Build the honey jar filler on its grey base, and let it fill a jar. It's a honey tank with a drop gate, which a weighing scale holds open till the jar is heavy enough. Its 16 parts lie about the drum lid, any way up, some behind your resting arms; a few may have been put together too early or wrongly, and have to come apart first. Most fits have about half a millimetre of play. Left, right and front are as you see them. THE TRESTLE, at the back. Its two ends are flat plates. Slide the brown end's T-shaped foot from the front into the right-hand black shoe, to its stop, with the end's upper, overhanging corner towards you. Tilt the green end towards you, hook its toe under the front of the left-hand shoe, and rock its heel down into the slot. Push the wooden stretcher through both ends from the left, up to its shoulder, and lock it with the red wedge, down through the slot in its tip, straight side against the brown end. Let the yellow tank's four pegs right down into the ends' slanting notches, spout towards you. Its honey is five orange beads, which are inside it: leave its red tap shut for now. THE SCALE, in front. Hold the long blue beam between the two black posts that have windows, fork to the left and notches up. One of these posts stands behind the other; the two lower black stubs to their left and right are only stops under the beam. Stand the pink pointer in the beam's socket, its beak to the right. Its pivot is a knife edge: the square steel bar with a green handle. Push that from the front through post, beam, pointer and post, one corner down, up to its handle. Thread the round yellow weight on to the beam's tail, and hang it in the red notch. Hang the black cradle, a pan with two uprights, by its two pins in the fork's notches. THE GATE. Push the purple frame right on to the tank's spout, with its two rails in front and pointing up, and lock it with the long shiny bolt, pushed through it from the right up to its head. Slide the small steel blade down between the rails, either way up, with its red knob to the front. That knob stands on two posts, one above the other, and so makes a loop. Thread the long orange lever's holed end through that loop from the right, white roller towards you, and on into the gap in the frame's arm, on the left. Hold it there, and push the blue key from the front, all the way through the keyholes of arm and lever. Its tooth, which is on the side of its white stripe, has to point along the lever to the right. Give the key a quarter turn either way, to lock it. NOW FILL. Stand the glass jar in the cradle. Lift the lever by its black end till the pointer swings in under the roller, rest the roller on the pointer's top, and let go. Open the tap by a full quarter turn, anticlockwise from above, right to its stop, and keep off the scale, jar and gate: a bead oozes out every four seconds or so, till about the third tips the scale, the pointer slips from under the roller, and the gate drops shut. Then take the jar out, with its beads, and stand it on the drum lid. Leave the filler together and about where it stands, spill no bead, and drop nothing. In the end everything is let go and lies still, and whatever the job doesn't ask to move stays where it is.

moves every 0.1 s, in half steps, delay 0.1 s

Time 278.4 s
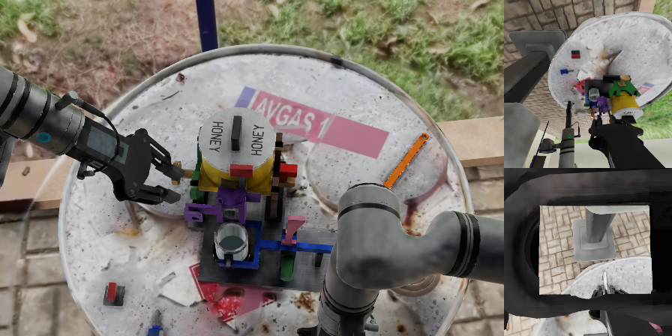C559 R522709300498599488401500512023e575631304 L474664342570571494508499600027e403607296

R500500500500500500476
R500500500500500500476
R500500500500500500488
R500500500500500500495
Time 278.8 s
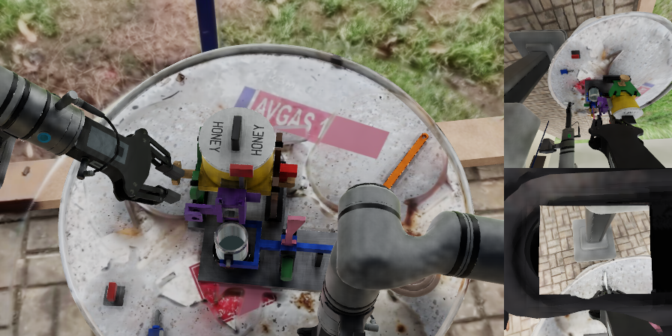C559 R522709300498599488401500512005e575630304 L474664342570571494508499600027e403607296

R500500500500500500495
R500500500500500500495
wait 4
R500470500
R500440500500502500495
R500408506500512500495
R503390510502518500495
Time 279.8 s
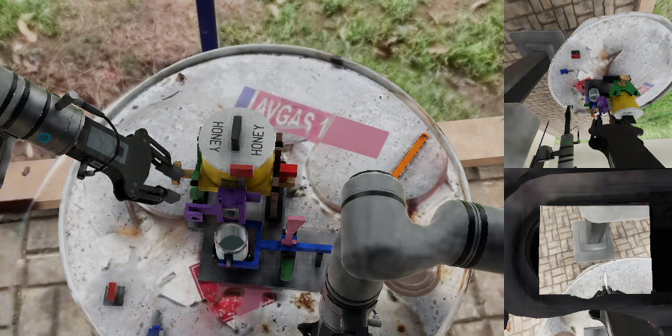C559 R521698300497599487401499517005e575625306 L474664342570571494508499600027e403607296

R499378518504526502495
R499376524504534502495
R497384546504546502495
R494394563502554502495
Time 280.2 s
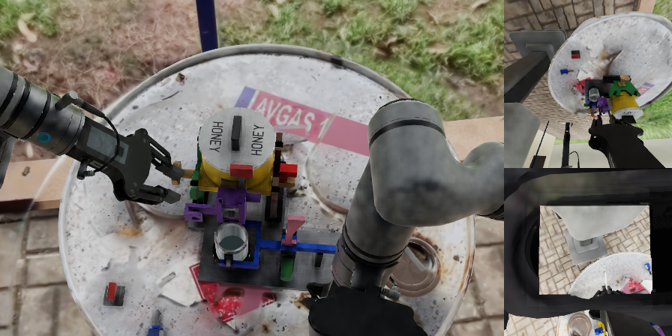C559 R521673305493599490409498542005e575611308 L474664342570571494508499600027e403607296

R491420585502564504495
R488444599500570506495e498444496
R487478611499574508495e494468498
R483500615499576508495
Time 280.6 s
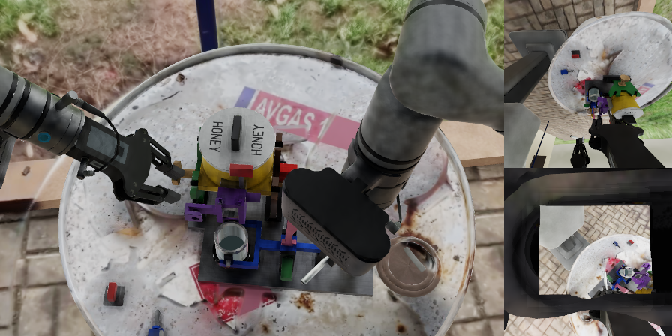C559 R519662322486599494436496577005e574602308 L474664342570571494508499600027e403607296

R486534601497576508495
R485556587495574510495
R488576559491562513495
R488584537493552514495
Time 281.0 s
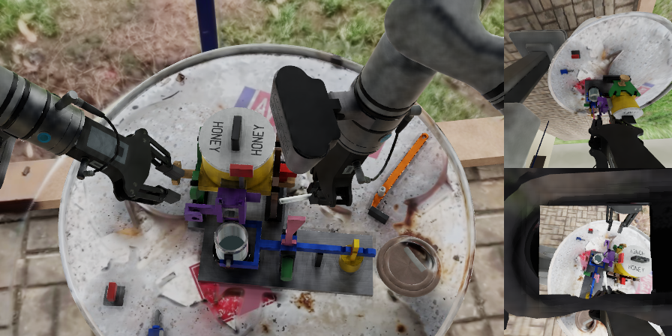C559 R515672344476597502492496600005e573606308 L474664342570571494508499600027e403607296

R481564515495532518495
R476540505497514522495
R482518503499506514495
R496506500
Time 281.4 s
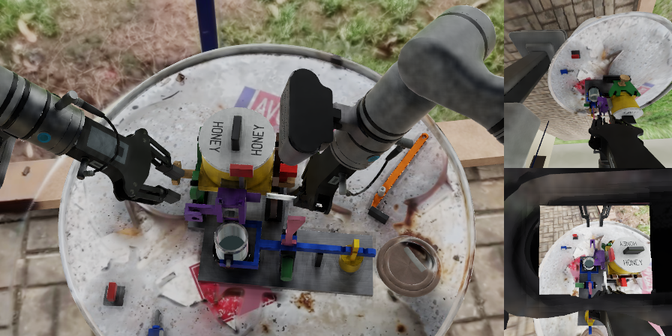C559 R512681346466594504508499600005e577614307 L474664342570571494508499600027e403607296

hold
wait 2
R494500498
R490500499500502498495
R488500499
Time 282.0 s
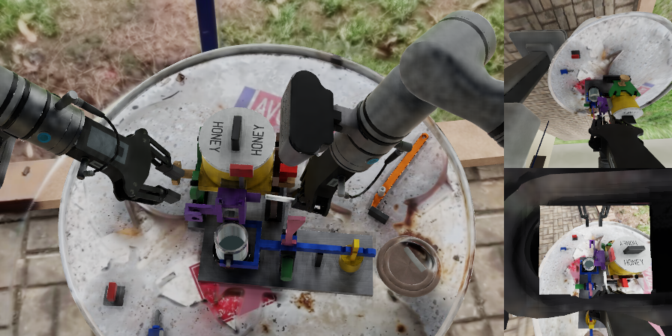C559 R511682346466594504509499600005e577615307 L474664342570571494508499600027e403607296

R492500499
R496502500
R498504500
R498504500
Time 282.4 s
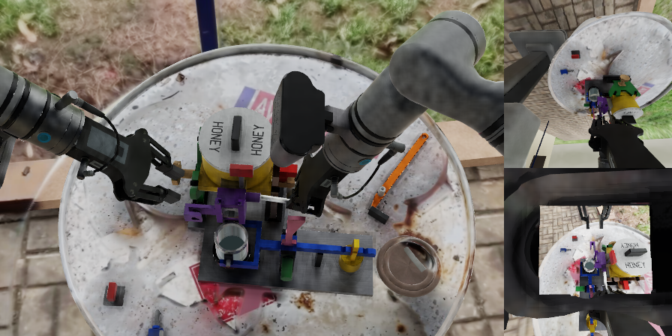C559 R510682346466594504509499600005e575615308 L474664342570571494508499600027e403607296

R498504500
R498500500500500494495
R500496500499500488495
R496494502499498486495
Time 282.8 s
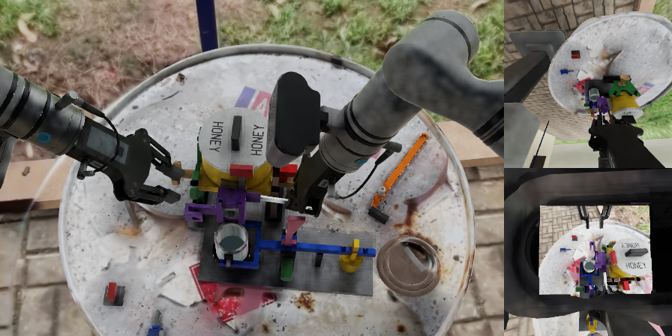C559 R510682346470595504509499600005e573614308 L474664342570571494508499600027e403607296

R494494500499498484495
R496496500499500490495
hold
hold
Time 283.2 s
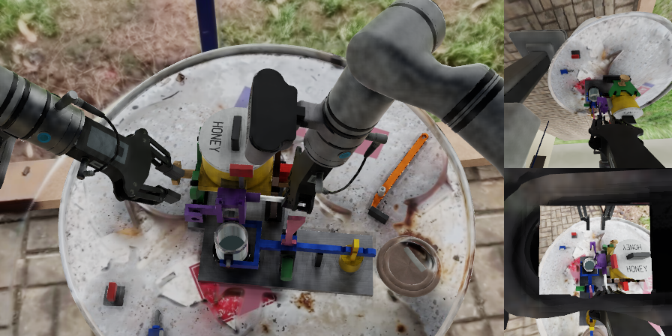C559 R509681346476597503509499600005e567611309 L474664342570571494508499600027e403607296

hold
hold
R494500502500498500495
R486500503500496502495
R480500503
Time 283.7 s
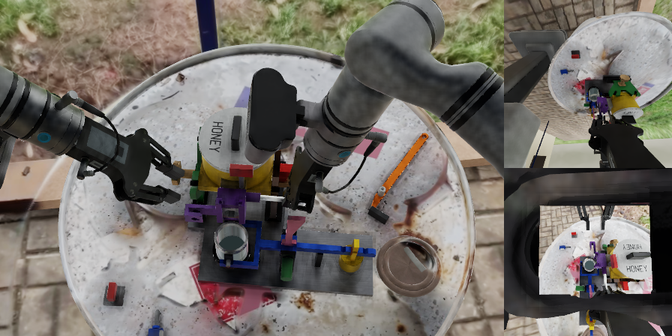C559 R508681346476597502508499600005e566610309 L474664342570571494508499600027e403607296

R480500503502498502495
R482500503
R488500501
R486500501
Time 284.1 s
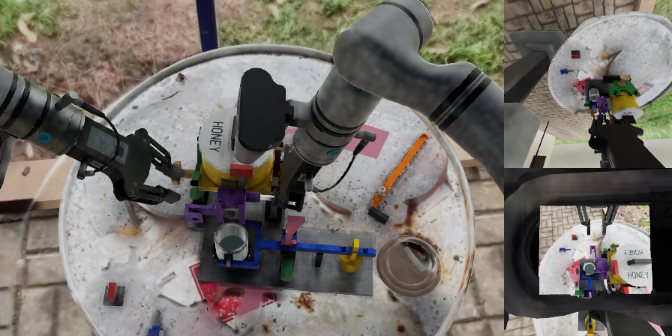C559 R505681346475597503507499600005e564610309 L474664342570571494508499600027e403607296

R486500501
R488500501
R494500502
hold
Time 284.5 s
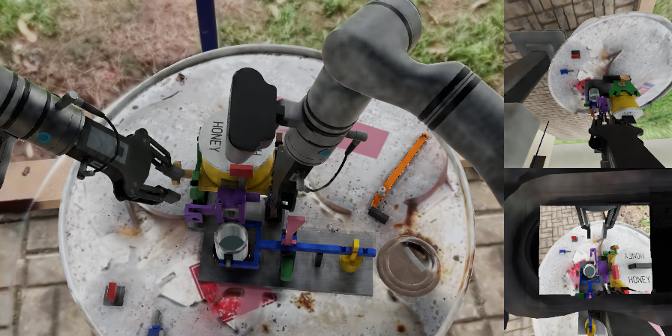C559 R503681347475597503507499600005e562610310 L474664342570571494508499600027e403607296

hold
hold
hold
R500500500500498500514
R500500500500498500511
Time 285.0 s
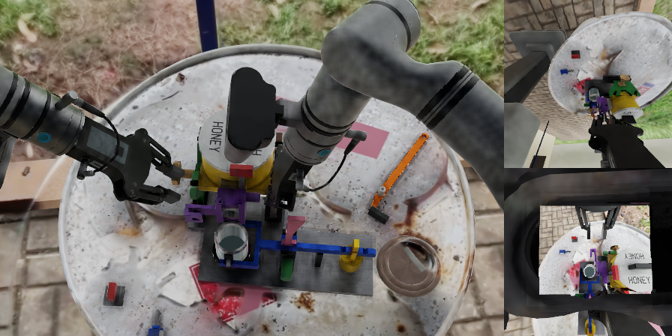C559 R503681347475597503506499600007e562610310 L474664342570571494508499600027e403607296

R498500500500500500508
hold
hold
hold
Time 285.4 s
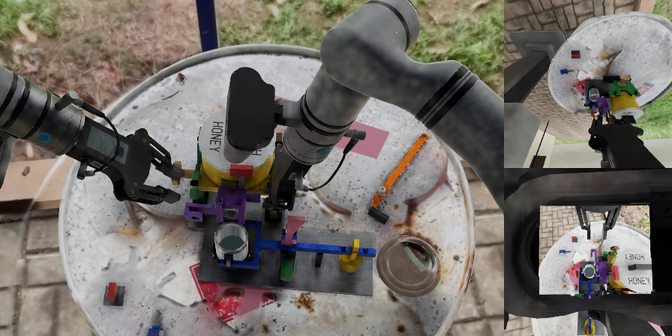C559 R503681347475597503506498600015e561609310 L474664342570571494508499600027e403607296

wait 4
R504488500
R508474500
R508466500
R506466500
R504480500
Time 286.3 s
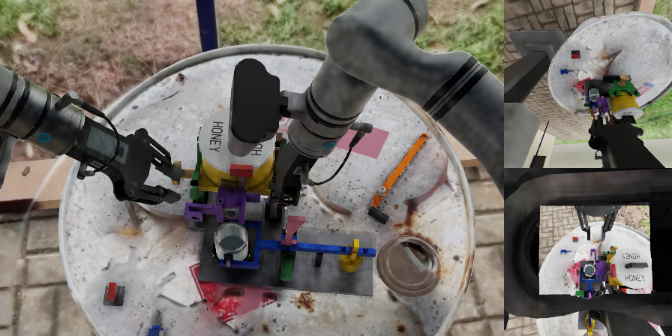C559 R504676346475597503506499600015e562607310 L474664342570571494508499600027e403607296

R500492502
hold
hold
R512500497500500500484
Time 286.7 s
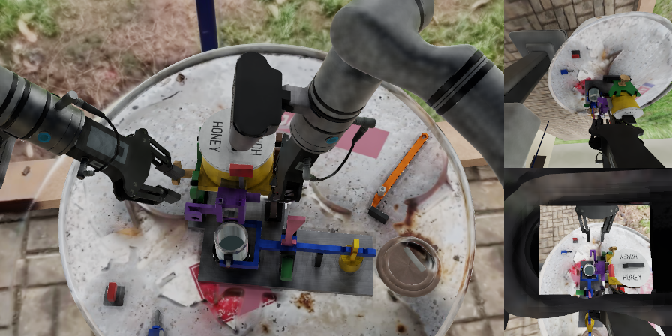C559 R504675347475597503506498600015e563607309 L474664342570571494508499600027e403607296

R526502496500500500484
R540506498498500500494
R546508497
R538514496
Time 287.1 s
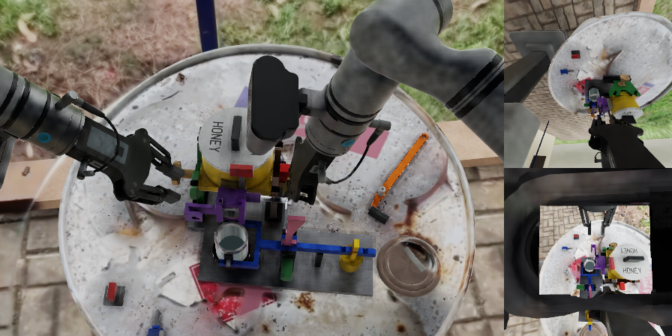C559 R510676346476597502505499600000e567608309 L474664342570571494508499600027e403607296

R530518496
R510524499
R496526504
R486518501
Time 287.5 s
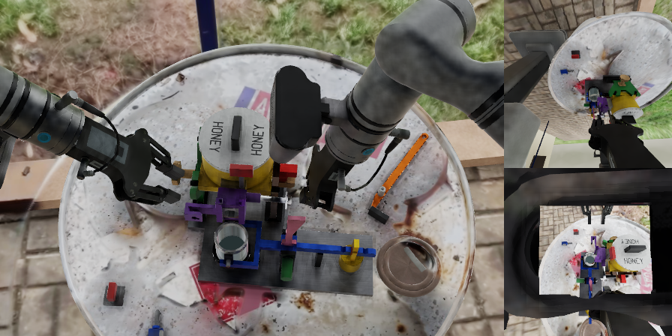C559 R513680346475597502506499600000e571610309 L474664342570571494508499600027e403607296

R486508501
R480500501
R476500501
R474500502
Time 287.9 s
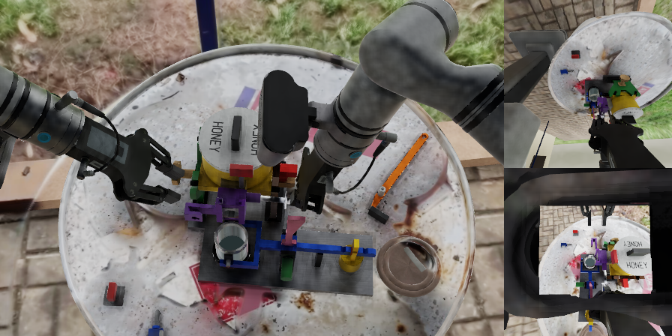C559 R510681346475597502506499600000e568611309 L474664342570571494508499600027e403607296

R476500501
R484500501
R488502501
R488502503
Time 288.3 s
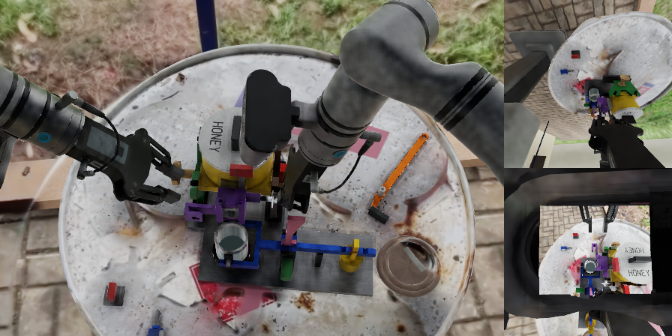C559 R507681346475597502506499600000e565610309 L474664342570571494508499600027e403607296

R484500503
R488500501
R488500501
R488500501
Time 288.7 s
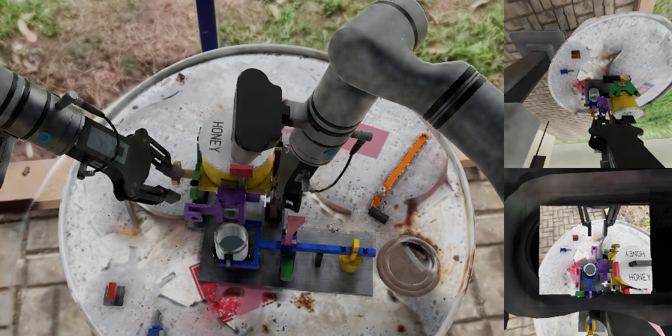C559 R504681346475597502506499600000e562610309 L474664342570571494508499600027e403607296

R490500501
R496502500
hold
hold
